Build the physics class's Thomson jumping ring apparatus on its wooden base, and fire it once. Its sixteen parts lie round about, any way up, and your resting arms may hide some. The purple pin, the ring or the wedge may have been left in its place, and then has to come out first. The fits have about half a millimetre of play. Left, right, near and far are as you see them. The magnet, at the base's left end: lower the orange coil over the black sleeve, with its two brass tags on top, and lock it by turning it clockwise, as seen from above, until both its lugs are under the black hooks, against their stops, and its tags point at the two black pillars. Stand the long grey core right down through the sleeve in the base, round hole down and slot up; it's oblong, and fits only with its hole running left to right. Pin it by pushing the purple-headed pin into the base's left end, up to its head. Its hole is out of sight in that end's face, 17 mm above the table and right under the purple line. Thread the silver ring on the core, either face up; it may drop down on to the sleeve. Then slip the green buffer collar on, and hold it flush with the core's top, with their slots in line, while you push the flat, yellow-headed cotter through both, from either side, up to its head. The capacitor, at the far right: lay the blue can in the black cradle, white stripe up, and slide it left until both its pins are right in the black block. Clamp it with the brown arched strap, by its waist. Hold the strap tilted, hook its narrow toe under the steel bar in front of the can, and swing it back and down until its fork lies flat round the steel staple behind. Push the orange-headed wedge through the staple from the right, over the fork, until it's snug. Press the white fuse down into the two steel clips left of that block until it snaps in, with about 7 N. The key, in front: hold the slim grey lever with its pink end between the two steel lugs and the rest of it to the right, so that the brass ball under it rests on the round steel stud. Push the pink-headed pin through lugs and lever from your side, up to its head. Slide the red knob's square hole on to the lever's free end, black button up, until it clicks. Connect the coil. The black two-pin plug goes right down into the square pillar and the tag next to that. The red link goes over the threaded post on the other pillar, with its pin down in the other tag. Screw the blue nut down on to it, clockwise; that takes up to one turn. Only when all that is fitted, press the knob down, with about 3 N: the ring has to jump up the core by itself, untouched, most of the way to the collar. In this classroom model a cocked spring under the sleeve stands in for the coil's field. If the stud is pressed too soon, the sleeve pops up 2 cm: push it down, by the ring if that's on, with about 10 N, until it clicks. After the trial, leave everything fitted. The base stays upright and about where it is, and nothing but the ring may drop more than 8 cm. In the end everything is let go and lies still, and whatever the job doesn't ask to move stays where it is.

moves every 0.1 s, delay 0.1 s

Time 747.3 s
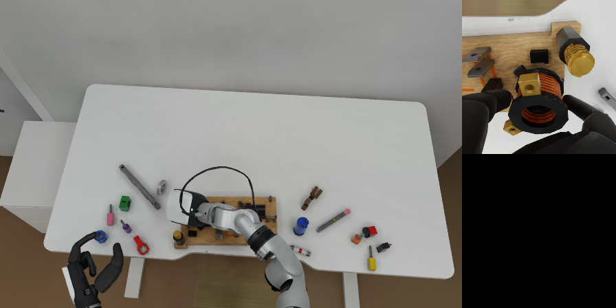C563 R467773344506597525400504509057e523724296 L414748317539498592409486538049e433740221

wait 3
R501503499
R503506498499501499490
R503506498
R505507497499500498490
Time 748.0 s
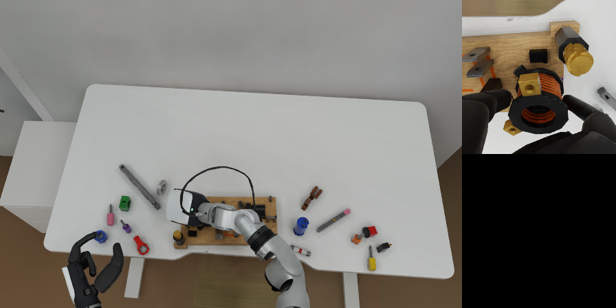C563 R467774344506597524401504510057e523724296 L414748317539498592409486538049e433740221

R506509496498500497490
R505508496498500497490
R505509496498500497490
R505509497499500497490
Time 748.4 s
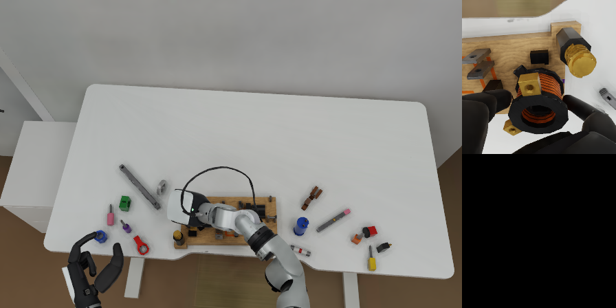C563 R467774344506597523401504510057e523724296 L414748317539498592409486538049e433740221

R505509496499499497490
R505510496499499497490
R505511497499499497490
R505511497499500497490
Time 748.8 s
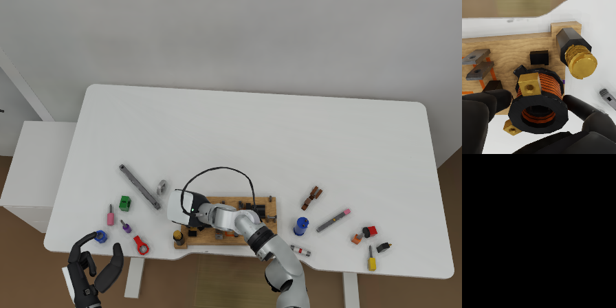C563 R467775344506597524401504510057e523724296 L414748317539498592409486538049e433740221

R505511496499500497490
R505510496
R503507497
R502504498500499498490
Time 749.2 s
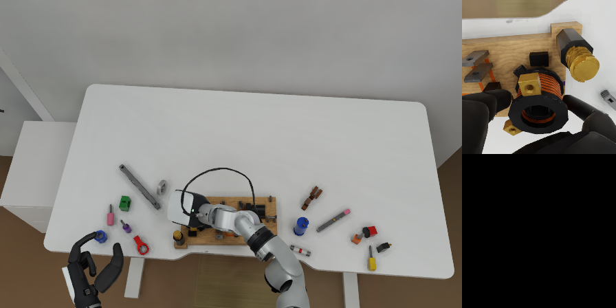C563 R467776344506597523401504510057e522724296 L414748317539498592409486538049e433740221

R502503498
R500500499500499500490
R499499500
R499498500501499500490
